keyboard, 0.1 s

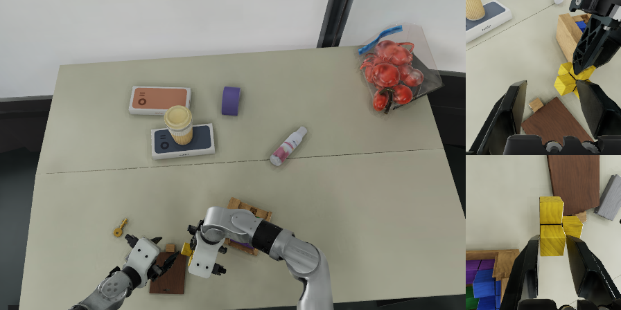R -98 973 212, -32 94 -12, -93 -29 23, 24. L -168 934 209, 54 52 67, 78 0 -63, 49. Camera 1058, -2 90 43, 100 2 0

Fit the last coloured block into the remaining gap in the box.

R> d1 r3 w1 k3 e2 j2 x15 L> a1 f2 s1
